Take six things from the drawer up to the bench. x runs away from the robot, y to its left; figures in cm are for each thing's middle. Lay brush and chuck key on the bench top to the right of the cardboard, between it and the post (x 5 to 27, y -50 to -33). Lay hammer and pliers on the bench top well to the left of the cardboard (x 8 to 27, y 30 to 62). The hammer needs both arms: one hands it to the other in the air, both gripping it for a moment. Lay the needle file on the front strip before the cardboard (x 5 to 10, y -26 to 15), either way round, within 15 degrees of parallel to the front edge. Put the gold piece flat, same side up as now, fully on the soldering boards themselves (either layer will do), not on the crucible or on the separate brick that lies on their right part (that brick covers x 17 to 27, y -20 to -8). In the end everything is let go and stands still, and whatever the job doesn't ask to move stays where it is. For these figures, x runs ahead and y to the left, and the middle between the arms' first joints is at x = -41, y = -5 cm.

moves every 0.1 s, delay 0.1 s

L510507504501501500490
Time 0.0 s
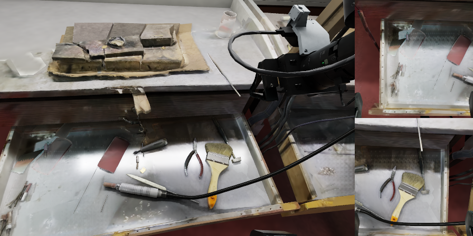C554 R551568319490589544598500521098 L417567288489590543598503520098

L519514507502502500490
L529519510503502500477
L533517509504501500481
L534516508505499500491
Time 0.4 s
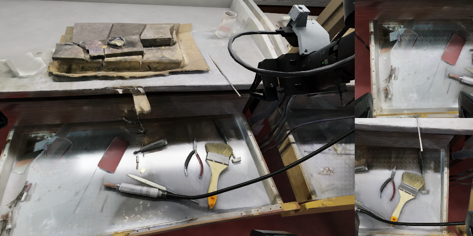C554 R551568319490589544598500521098 L424573292492589544599502514075

L521509504503497500500
L520511504503497500482
L523513508505498501482
L531518509505499500492
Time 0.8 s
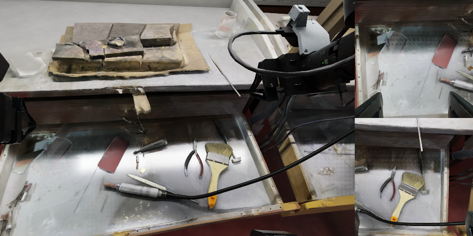C554 R551568319490589544598500521098 L434579295493588546599502512056

L519510505503498500500
L518510505503497500485
L523512509505498501485
L531519510504500500493
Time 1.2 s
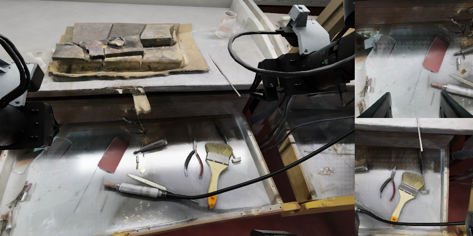C554 R551568319490589544598500521098 L443585298494587549600502509041

L519512505503498500500
L518512506503497500500
L523516510504498500500
L530522512503500500500
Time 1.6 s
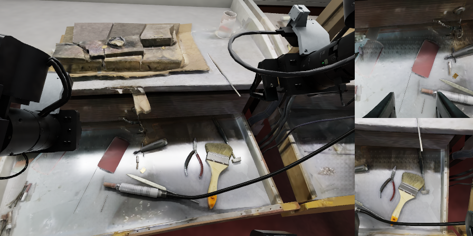C554 R551568319490589544598500521098 L451590301495585552600502507038

L519517507
L518516507501498501500
L523516510504498500500
L531522512503500500500
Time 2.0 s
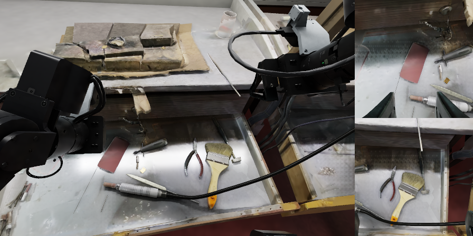C554 R551568319490589544598500521098 L460596304496584555600501505038

L519518506
L519517507502498501500
L523516511504499500500
L530522512503500501500
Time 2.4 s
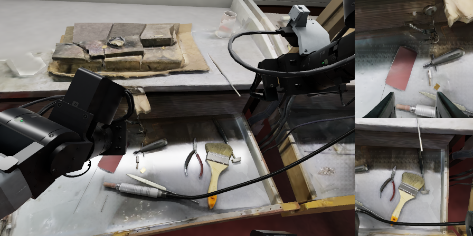C554 R551568319490589544598500521098 L469602307498582557600501503038

L519518507
L519518507501499501500
L524517510504499500500
L531523512503500500500
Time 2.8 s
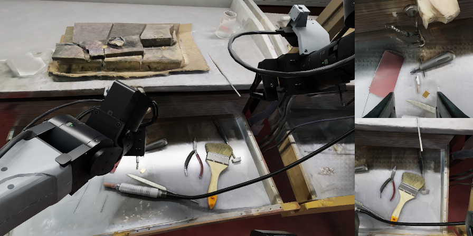C554 R551568319490589544598500521098 L478609311499581559600501501038

L519519506
L519517507502499501500
L524515511504500500500
L532521512504501500500
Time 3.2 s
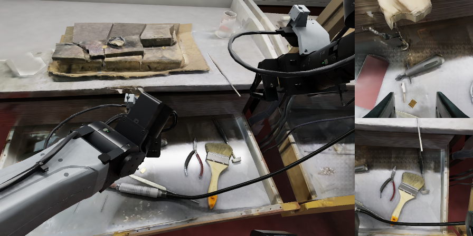C554 R551568319490589544598500521098 L486616314500580560600501499038

L521516508
L522512510503499500500
L528510515505500499500
L536515517505501499500
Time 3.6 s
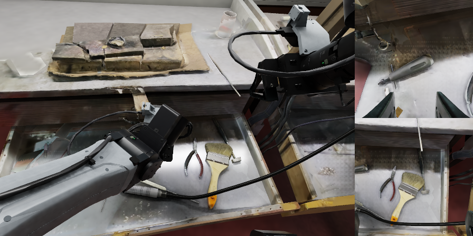C554 R551568319490589544598500521098 L494624316501580561600502496038

L539514519506501499500
L540510521506501498500
L540510522507500498500
L528503517506499498500
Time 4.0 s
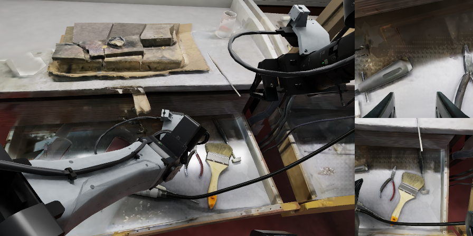C554 R551568319490589544598500521098 L505633319502578562600503493038

L528504516506500498500
L533505518506500497500
L538508520506501497500
L530506514505501498500
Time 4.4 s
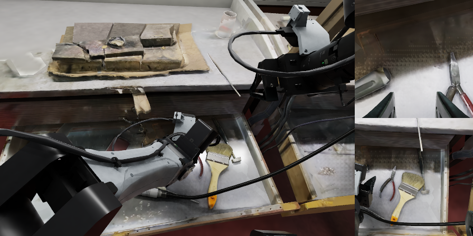C554 R551568319490589544598500521098 L513639323504577564600502491038

L526503514505500498500
L524500515506499498500
L525500515506500497500
L522500512505500498500
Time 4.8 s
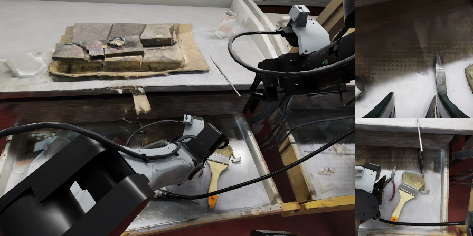C554 R551568319490589544598500521098 L520643325505575565599502490038

L519499510504500498500
L518497510504499498500
L517496510504499498500
L517496510504499498500
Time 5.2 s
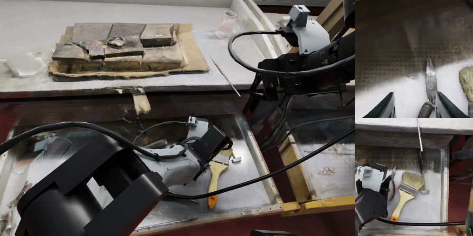C554 R551568319490589544598500521098 L523646326506575566599502489038

L516496509504500498500
L515497509504500498500
L513495508504500498500
L512494507504499498500
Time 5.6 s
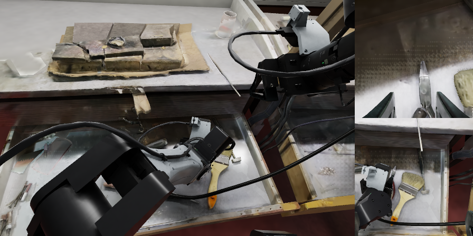C554 R551568319490589544598500521098 L525648327506575566599502488038

L511492507504499498500
L511492507504499498500
L510492507503499498500
L510492507503499498500
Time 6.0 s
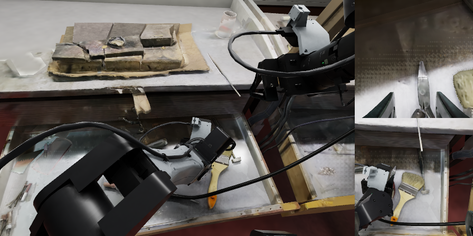C554 R551568319490589544598500521098 L526648328506574567599502489038

L508493505503500498500
L504497502
hold
hold
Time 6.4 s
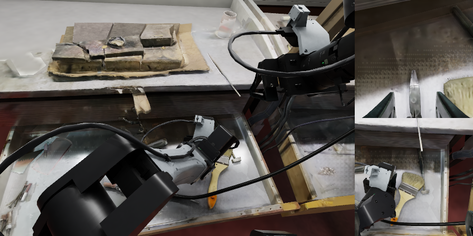C554 R551568319490589544598500521098 L528646329507572569599501489038

hold
hold
hold
L500502501
L500505502
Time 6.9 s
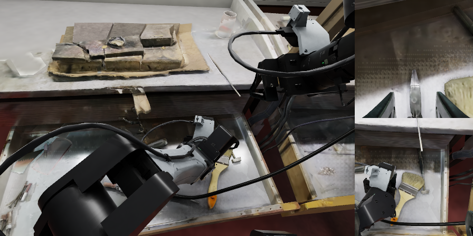C554 R551568319490589544598500521098 L528646329507572569599501489038

L499508503
L498508502
L500500500
L500500500
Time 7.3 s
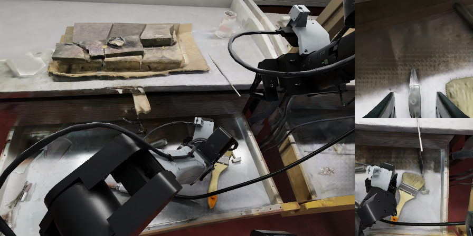C554 R551568319490589544598500521098 L528648329507572569599501489038

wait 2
L499502502
L499504503
L499506503
L498508503
L497508505
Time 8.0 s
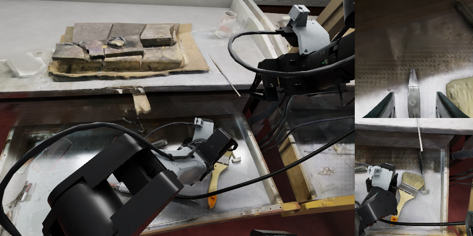C554 R551568319490589544598500521098 L528649329507572569599501489038

L497506505
L498506505
L498506505
L498505505
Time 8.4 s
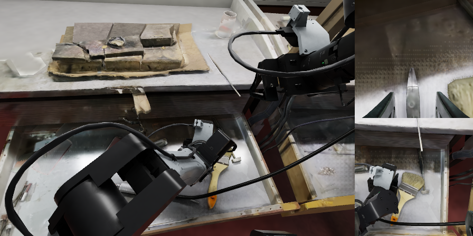C554 R551568319490589544598500521098 L529652330507572569599500489038

L497504504
L497502504
L497500504
L497500504
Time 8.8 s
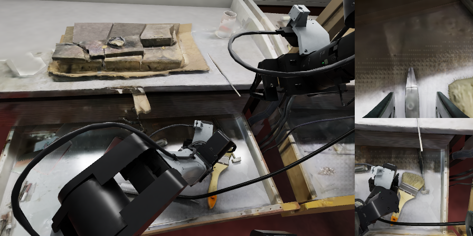C554 R551568319490589544598500521098 L529653330507572569599500489038

L496500504
L497500504
L497502503
L500503502
L501505500
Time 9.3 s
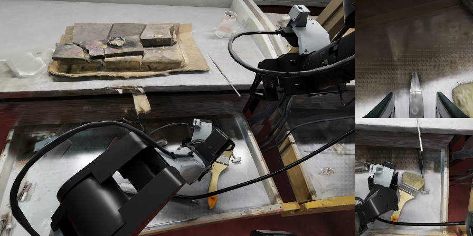C554 R551568319490589544598500521098 L528652331507571570599501489038

L501506499
L501506499
L501505500
L501505499
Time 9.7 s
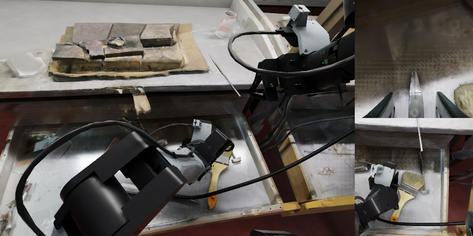C554 R551568319490589544598500521098 L528654331507572569599501489038

L501505499
L501505499
L501506499
L501506499
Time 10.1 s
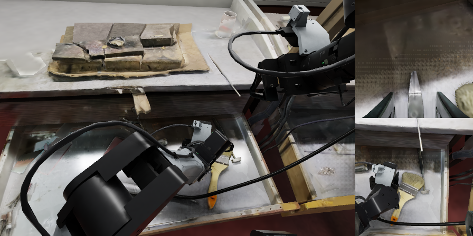C554 R551568319490589544598500521098 L528655331507571570599501489038

L500506499
L500507498
L499509497
L499510497
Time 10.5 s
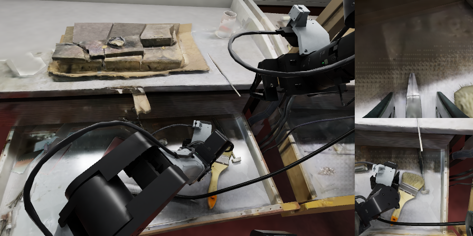C554 R551568319490589544598500521098 L529655332508571570599500489038

L498511497
L498511496
L497511495497500501500
L497511495497500501500
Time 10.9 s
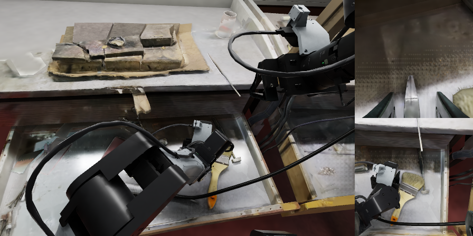C554 R551568319490589544598500521098 L529655332508570571599500489038

L500500500500500500500
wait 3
L500500500500500500462
L500500500500500500462
L500500500500500500487
L500500500500500500488
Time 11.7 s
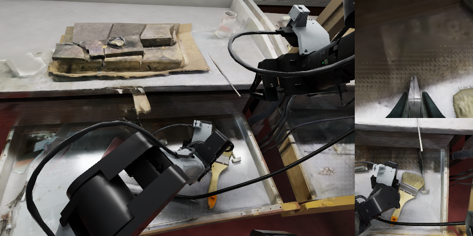C554 R551568319490589544598500521098 L529655333508570571599500489013

L500500500500500500488
hold
L495495497
L490489495500499500490
L480480489500497500490
L471470484501495501490
L463459481502494500490
L460448482504492499490
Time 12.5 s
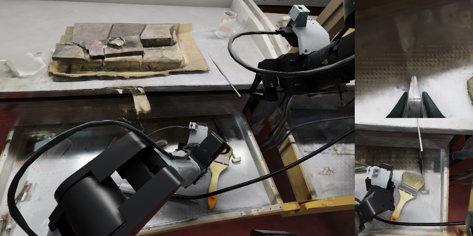C554 R551568319490589544598500521098 L524654329506572569599502490013

L471454490505493498490
L483467497505494498490
L489482498503496499490
L490489496502496500490
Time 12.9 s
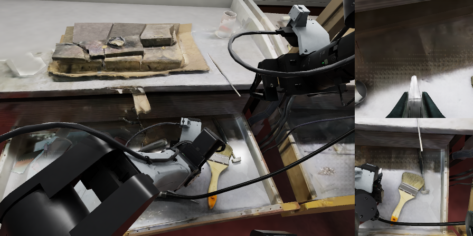C554 R551568319490589544598500521098 L518644326504570571600501493013

L491488496502497500490
L491488497502497499490
L494487498502497499490
L497489501502498499490
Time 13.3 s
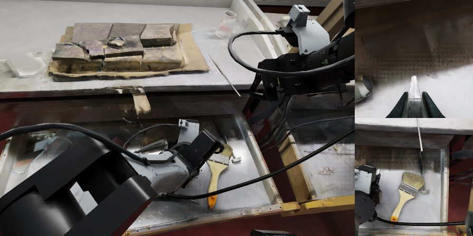C554 R551568319490589544598500521098 L516644325503570571600501494013

L498493501
hold
hold
hold
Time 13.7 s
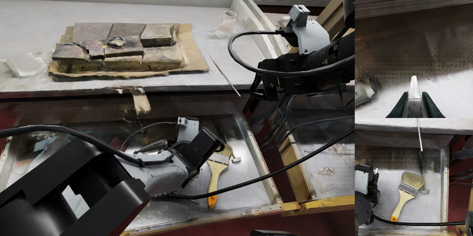C554 R551568319490589544598500521098 L515641325502569572600501496013

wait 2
L489492495500499500490
L478484490500497500490
L464471486501495500490
L456461487502494499490
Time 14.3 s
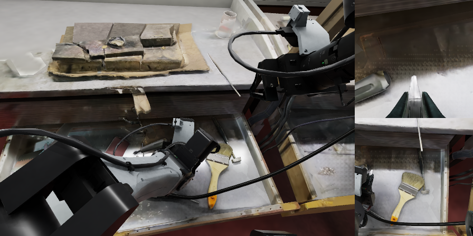C554 R551568319490589544598500521098 L510639323500570572600502498013

L450458488502493500490
L448458491502493500490
L448460494501494500490
L448462497500495501490
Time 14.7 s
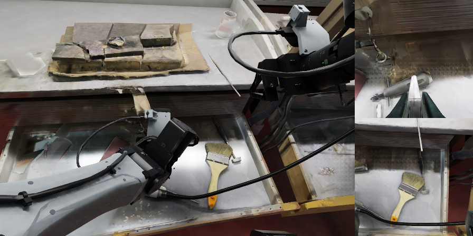C554 R551568319490589544598500521098 L492624319494568573600500508013

L449464500500497501490
L451467502499499501490
L451470505498501501490
L452472508497502501490
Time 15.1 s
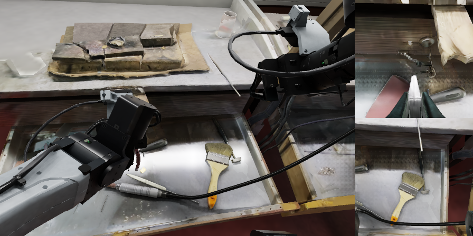C554 R551568319490589544598500521098 L471609319486567573598500519013

L462475512497504500490
L472473516499505499490
L478471520501506498490
L488475517502506498490
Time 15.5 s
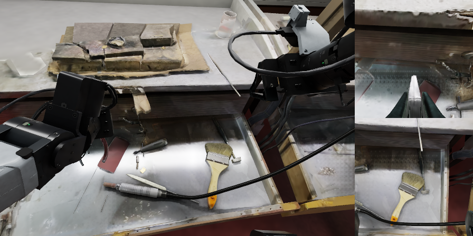C554 R551568319490589544598500521098 L453603320480570569597503524013

L487476518502506498490
L483476520502505498490
L475474523502504498490
L484479521502505499490
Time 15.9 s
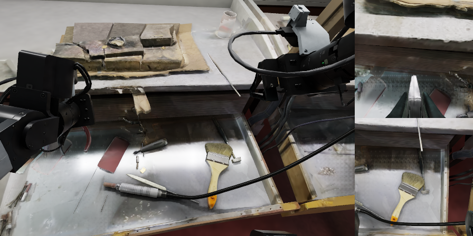C554 R551568319490589544598500521098 L443598323479570569596502527013

L485485522500506499490
L482489523498506499490
L474488526499504499490
L483489523500505499490
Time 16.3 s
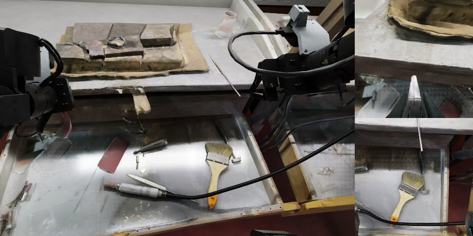C554 R551568319490589544598500521098 L432592327477569568596502529013

L483489524500505499490
L479490526499505498490
L471489529500504499490
L480492525500504499490
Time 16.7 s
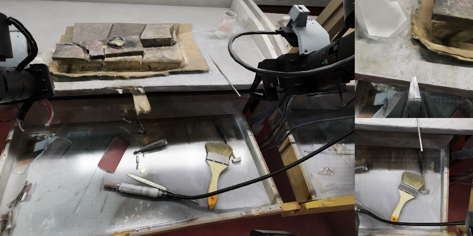C554 R551568319490589544598500521098 L422589331476570567595502532013

L481493525500505499490
L478493527500504498490
L469493530500503498490
L478496525500504498490
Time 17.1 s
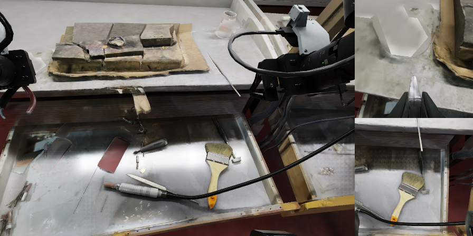C554 R551568319490589544598500521098 L412586336474571566594502535013

L479498525500504499490
L476498527500504499490
L468498530500503499490
L476501525500503499490
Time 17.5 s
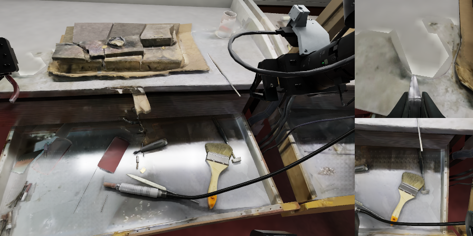C554 R551568319490589544598500521098 L402585341472571564593502538013

L476504524500503498490
L474506526499503498490
L466507529500501498490
L475509524
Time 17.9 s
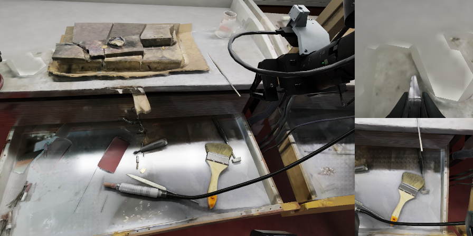C554 R551568319490589544598500521098 L391585345470572562591503541013

L476513524499502499490
L475514525499501499490
L469516528500500499490
L475518522
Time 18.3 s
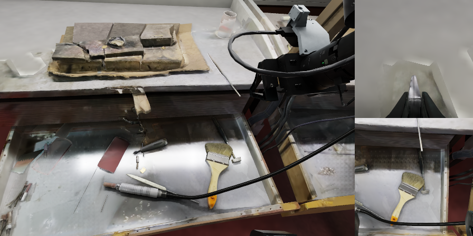C554 R551568319490589544598500521098 L381587350467573560589503545013

L481521520499501498490
L486520519499501499490
L489519519499501499490
L490520517
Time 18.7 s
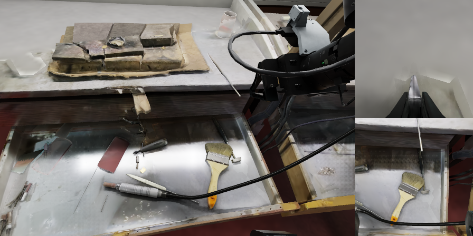C554 R551568319490589544598500521098 L374591353466574558588503548013

L490519515499500499490
L491516513
L492515512
L492515512499500499490
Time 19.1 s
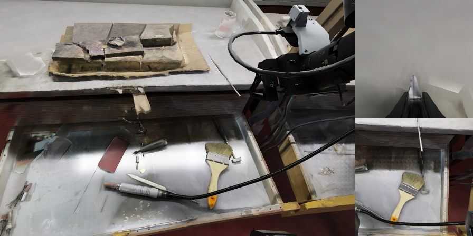C554 R551568319490589544598500521098 L372595355466575556587503548013

L491515512
L491516512
L493515511
L496513510
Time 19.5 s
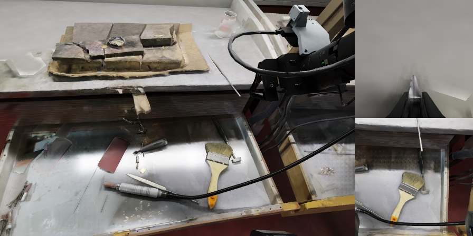C554 R551568319490589544598500521098 L370596356465576556587504549013

L497511510
L498510510
L498510509
L498511509
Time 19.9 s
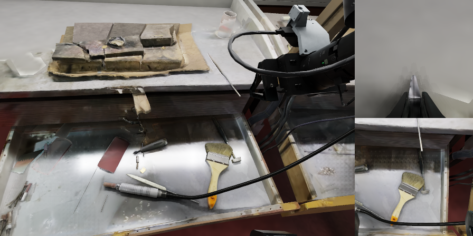C554 R551568319490589544598500521098 L369596357465575556587504549013

L499511507
L500506505
L501500503
L501497502
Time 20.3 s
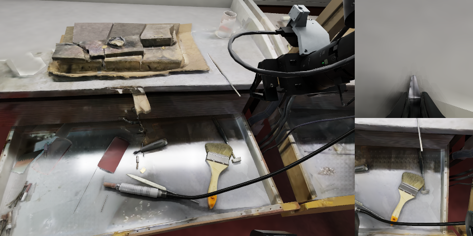C554 R551568319490589544598500521098 L369600358466576555587504549013

L501498502
L501498502
L501499501
L502501501
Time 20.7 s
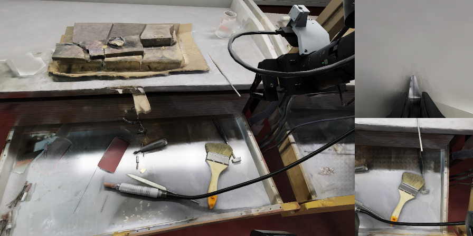C554 R551568319490589544598500521098 L368599358465576555587504549013

L502502500
L502502500
L501501500
L501502500
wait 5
L501502499
L501502499
L501502499
L501502499499499500518
L501501499499499500518
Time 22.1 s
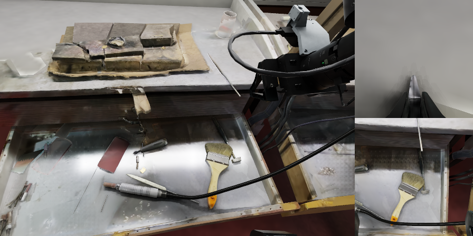C554 R551568319490589544598500521098 L369599358466576556587503549014

L501501500499499500514
L500501499
hold
hold
